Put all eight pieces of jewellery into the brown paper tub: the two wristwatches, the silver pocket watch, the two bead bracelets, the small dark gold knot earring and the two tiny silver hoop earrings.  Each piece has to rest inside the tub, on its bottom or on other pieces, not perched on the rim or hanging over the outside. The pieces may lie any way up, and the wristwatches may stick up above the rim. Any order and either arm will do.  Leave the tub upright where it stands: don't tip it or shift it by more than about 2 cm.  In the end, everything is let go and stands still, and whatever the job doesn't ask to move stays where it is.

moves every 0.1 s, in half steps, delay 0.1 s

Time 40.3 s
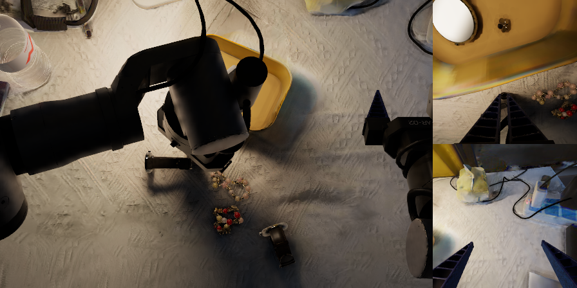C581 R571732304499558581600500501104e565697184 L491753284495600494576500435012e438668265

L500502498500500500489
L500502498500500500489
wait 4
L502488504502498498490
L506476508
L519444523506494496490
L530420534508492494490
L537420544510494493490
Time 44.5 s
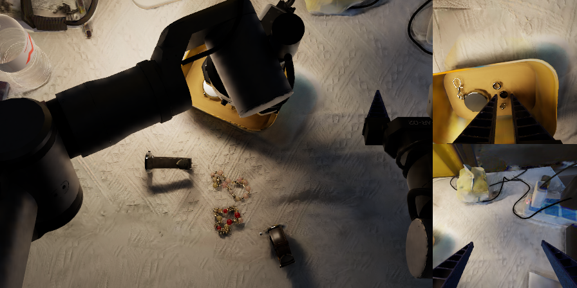C581 R571732304499558581600500501104e565697184 L510750306507599512586500449023e453664267

L499464486500532496500
L499448478500546496500
L500438472502554496500
L502436470502558494500
L498456458502562494510
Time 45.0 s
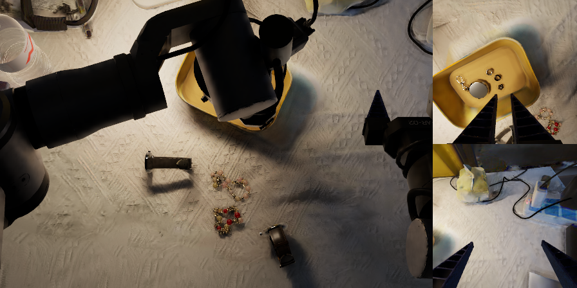C581 R571732304499558581600500501104e565697184 L509739301514599508561498420023e444660269

L491474446502562494510
L486494433500564494513
L486502429502564494508
L486516431502564494506
L488528435500566494500e473522484
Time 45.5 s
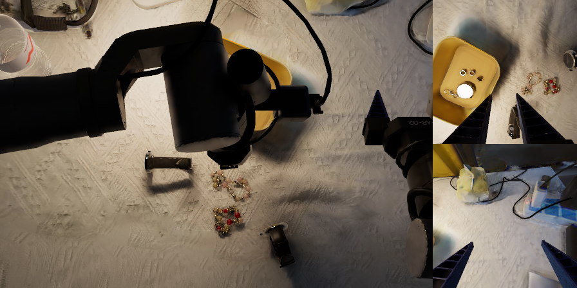C581 R571732304499558581600500501104e565697184 L507734288521598500511498401040e433658269

L489538447500560496500e483526483
L493542454500554494500
L496538464500544496500
L494532470500534498500
L499520482500524498500
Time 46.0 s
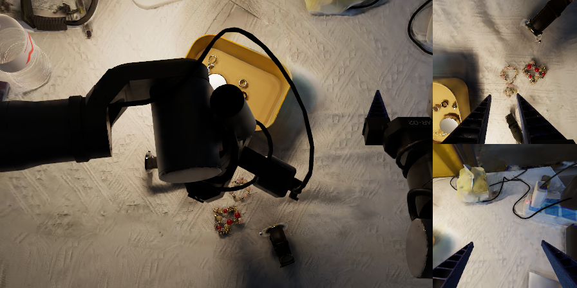C581 R571732304499558581600500501104e565697184 L505743274522597489455500411042e429663266

L497514488498514498500
L500508494
L500504496
hold
hold
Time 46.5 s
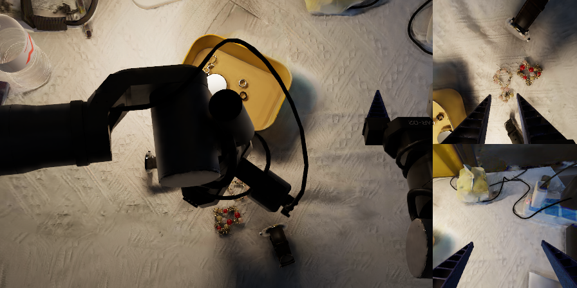C581 R571732304499558581600500501104e565697184 L504745272522597486447500415042e429663265

L500508498500504500500
L500516498500510500500
L500524498500510500500
L500530498
L500528498500502500500
L498522500
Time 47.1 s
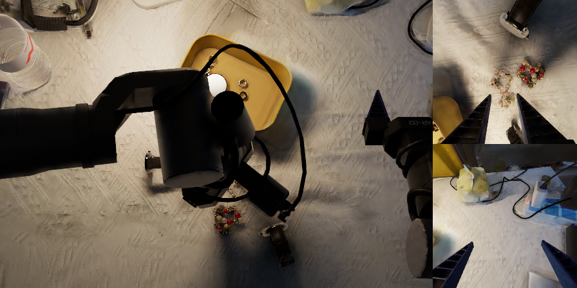C581 R571732304499558581600500501104e565697184 L505750272521597485442500419042e430665265

L500514500
L500510500
L500506500500500500460
L498504500500500500460e504494506
L500502500500500500474e504492506
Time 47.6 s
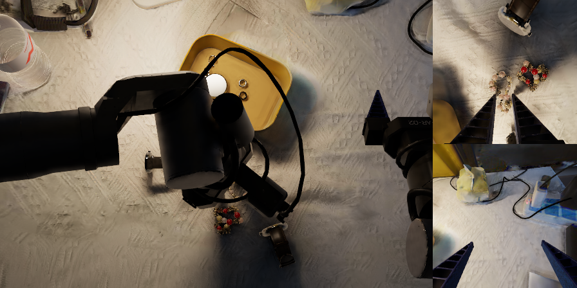C581 R571732304499558581600500501104e565697184 L504753272521597485441500419021e431666264

L500502502500500502485
L500502502500500502485
L498502502500500500485
hold
hold
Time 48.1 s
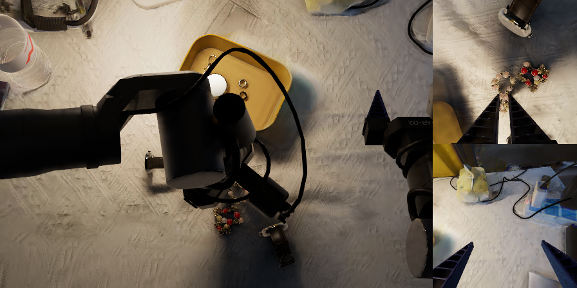C581 R571732304499558581600500501104e565697184 L505753272521597485441500419016e432665265

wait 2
L498490504500494502490
L497478510500486502490
L499454526502470502490
L502438538504456504490
L505432548506446504490
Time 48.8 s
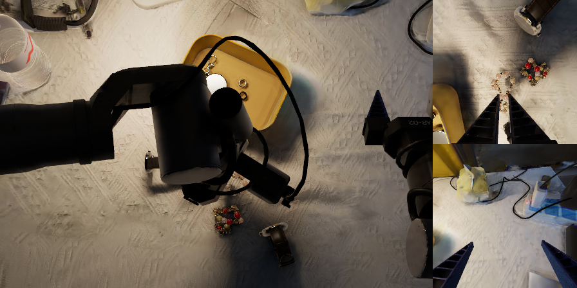C581 R571732304499558581600500501104e565697184 L503747275521597488457498410016e430663266

L503432552506440506490
L499446556506440506490
L499458558506440506490
L499478560506438506490
L502490566506438506490
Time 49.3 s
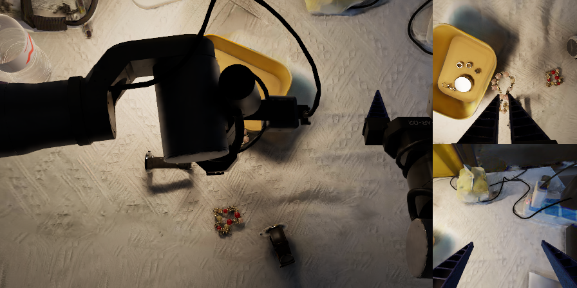C581 R571732304499558581600500501104e565697184 L502735288517598504514502401016e432659269

L500500566504438506490e540514502
L500500570506436506490e546514501
L498508562504434506490
L496510562504436506490
L493520548504442506490
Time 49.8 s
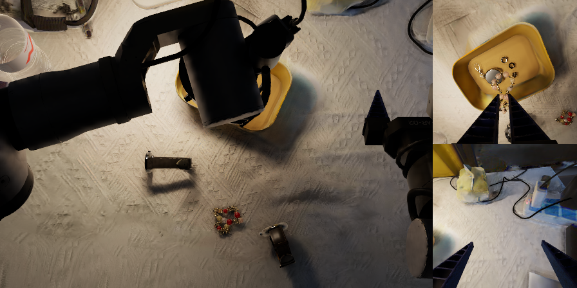C581 R571732304499558581600500501104e565697184 L502736305505599515567508427016e442661269

L488530537504448506490
L487534521502460504490
L487534513502470504490
L490528505500478502490
L492522502500484502490
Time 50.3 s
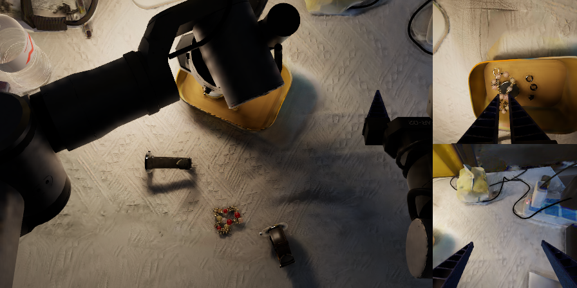C581 R571732304499558581600500501104e565697184 L498744312494598518590513458016e450663268

L496514504502490502490
L498510502500494500490
L500506500
L500504500500496500490
hold
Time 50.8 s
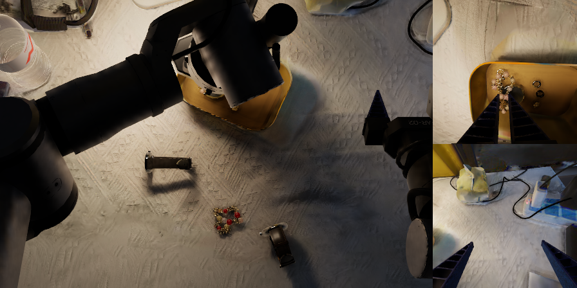C581 R571732304499558581600500501104e565697184 L497747312492598517593514465016e452664267

hold
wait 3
L502498500500500500514
L502498500500500500512
L500498502500500500509
hold
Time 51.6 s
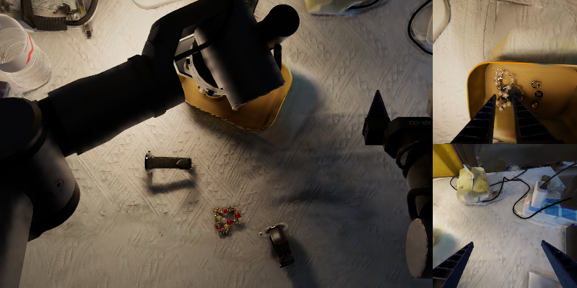C581 R571732304499558581600500501104e565697184 L497748312492598517593514466027e452664267

hold
hold
L504484494500508498500
L505468486500516498500
L510448461498530496500
L517432439498544492500
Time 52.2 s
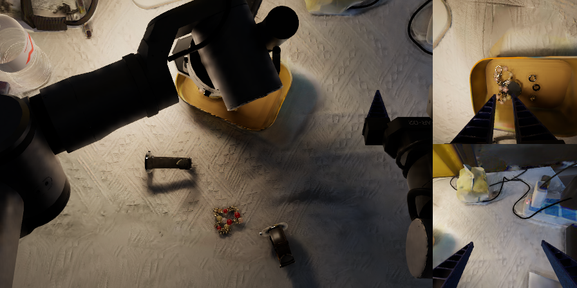C581 R571732304499558581600500501104e565697184 L498743310494598518590513458027e448663268

L518450429498546492510
L516474423498542492510
L512506395496550492522
L513528375496560492518
L514542365496562492512
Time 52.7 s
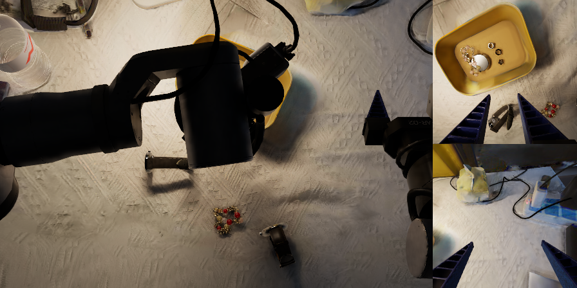C581 R571732304499558581600500501104e565697184 L502736289509598515564506424048e436664267

L515544371496560492500
L512538391494548494500
L507530413496538494500
L505520444498526496500
L500514460498516498500
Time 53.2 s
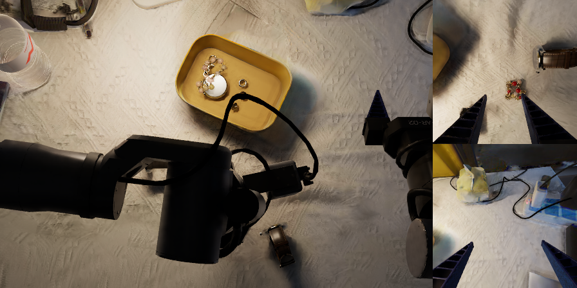C581 R571732304499558581600500501104e565697184 L505745263519598506525501403056e430670262

L501506484500508498500
L500504492
hold
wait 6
L498508494
L495516490
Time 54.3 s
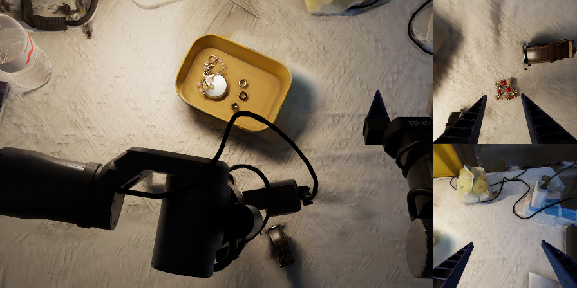C581 R571732304499558581600500501104e565697184 L505746259521598504520500402056e429671261

L495524490
L498526494
L498524496
L500518498
L500512498
